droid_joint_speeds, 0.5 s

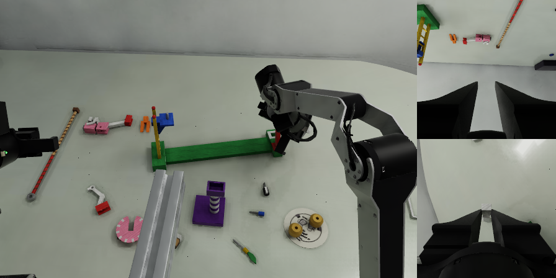R joints 20 123 88 -34 37 -44, 479 -234 97, 47 -48 -74, -66 37 -66, 14. L joints 8 42 45 -38 0 0, 260 326 260, 81 10 -57, -13 99 -1, 24. Camera -122 -37 708, 66 5 -75, 8 -100 0

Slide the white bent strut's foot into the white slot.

[0.06, 0.07, 0.21, -0.23, 0.07, -0.58, 1.00, 0.00, 0.00, 0.00, 0.00, 0.00, 0.00, 0.71]
